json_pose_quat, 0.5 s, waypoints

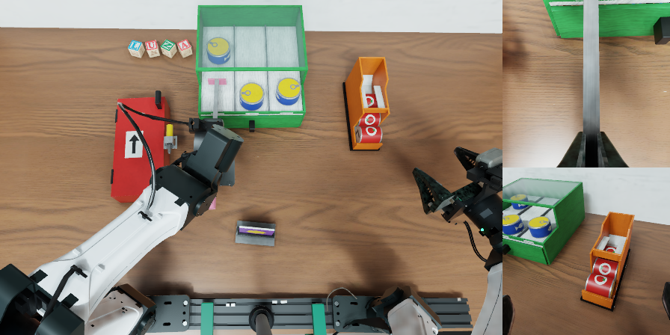R 268 -317 236, 86 42 -28, 44 -90 1, 94. L 319 107 115, 57 -2 -82, 0 -100 2, 10. Camera 72 39 785, 32 -2 -95, 0 -100 3
{"right": {"position": [0.268, -0.317, 0.236], "rotation": [0.132, -0.778, -0.181, -0.586], "gripper": 0.094}, "left": {"position": [0.319, 0.107, 0.115], "rotation": [0.009, 0.954, 0.001, 0.300], "gripper": 0.010}}

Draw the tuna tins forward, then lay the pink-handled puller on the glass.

{"right": {"position": [0.269, -0.317, 0.235], "rotation": [0.133, -0.777, -0.182, -0.587], "gripper": 0.093}, "left": {"position": [0.346, 0.110, 0.131], "rotation": [0.003, 0.954, 0.000, 0.301], "gripper": 0.000}}
